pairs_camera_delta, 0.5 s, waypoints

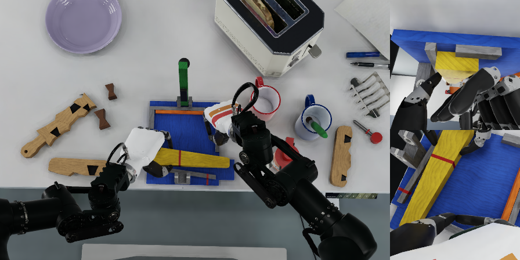R 36 14 1242, -41 46 79, -36 -88 32, 0, tips -48 117 191, -56 143 210, -54 106 159, -75 108 152, -95 111 146. L -59 64 1243, 74 22 63, 3 -95 30, 38, tips 34 106 189, 38 177 197, 42 129 142, 58 138 132, 77 145 123. Camera 1260, 0 -22 -97

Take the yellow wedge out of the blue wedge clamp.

R: position x=+0 y=+0 z=+0 rotation rx=+0.0 ry=+0.1 rz=-0.1 thumb thumb_x=+0 thumb_y=+0 thumb_z=+0 index index_x=+0 index_y=+0 index_z=+0 | L: position x=-44 y=-21 z=-24 rotation rx=+0.3 ry=-0.7 rz=-2.5 grip=-38 index index_x=+0 index_y=+0 index_z=+0
